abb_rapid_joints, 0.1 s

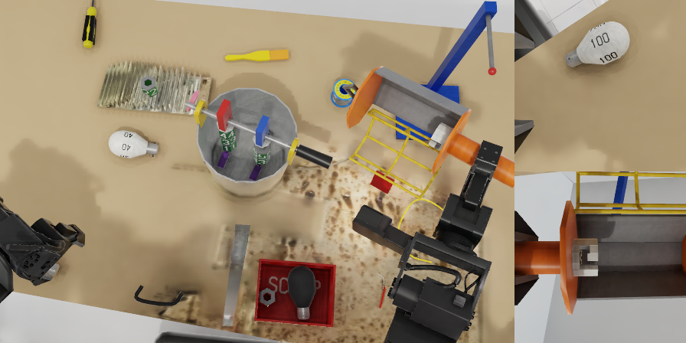R joints 4 -42 36 -139 118 62 57, 411 -283 360, 94 -35 -3, 9 17 98, 30. L joints -85 96 -119 -135 156 -9 63, 246 349 107, 0 -2 -100, 81 -58 1, 69. Camera 159 1 1087, 27 3 -96, 10 -99 0
T_ROB_R: MoveAbsJ [4.0,-41.7,35.8,-139.1,117.9,61.6,57.3], vmax, fine, tool0;
T_ROB_R: g_MoveTo 29.9;
T_ROB_L: MoveAbsJ [-84.7,95.9,-118.7,-134.8,155.9,-8.8,62.9], vmax, fine, tool0;
T_ROB_L: g_MoveTo 69.3;

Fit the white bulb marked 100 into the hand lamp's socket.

T_ROB_R: g_MoveTo 0.0;
T_ROB_L: MoveAbsJ [-85.8,101.8,-117.5,-125.1,163.8,-2.8,59.6], vmax, fine, tool0;
T_ROB_L: g_MoveTo 69.9;
